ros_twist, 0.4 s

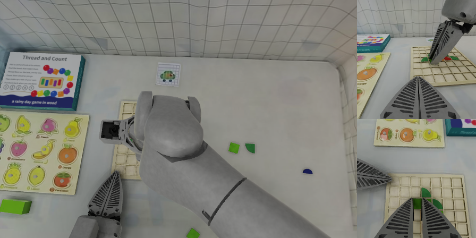R 569 102 28, 1 25 -97, 100 -5 0, 20. L 491 166 19, 86 -12 -50, -14 -99 0, 0. Camera 480 -10 683, 24 2 -97, 0 -100 -2

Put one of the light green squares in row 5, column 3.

right_twist: {linear: {x: -0.001, y: 0.001, z: 0.000}, angular: {x: 0.00, y: 0.00, z: 0.00}}
right_gripper: {position: 0.017}
left_twist: {linear: {x: 0.000, y: 0.000, z: 0.000}, angular: {x: 0.00, y: 0.00, z: 0.00}}
left_gripper: {position: 0.000}
